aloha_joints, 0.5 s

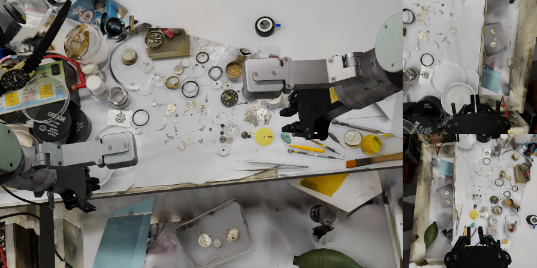R joints 28 59 -45 -116 20 45 48, 346 -142 101, 15 52 -84, 97 -26 2, 17. L joints -99 46 131 -97 -38 25 -43, 380 185 32, -3 -20 -98, -99 15 0, 3. Camera 136 -56 844, 30 5 -95, -32 -94 -15
[-1.722, 0.804, 2.282, -1.691, -0.671, 0.437, -0.756, 0.04, 0.487, 1.025, -0.790, -2.023, 0.351, 0.784, 0.842, 0.24]

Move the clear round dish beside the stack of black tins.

[-1.670, 0.821, 2.252, -1.672, -0.632, 0.409, -0.755, 0.00, 0.487, 1.025, -0.790, -2.023, 0.351, 0.784, 0.842, 0.23]
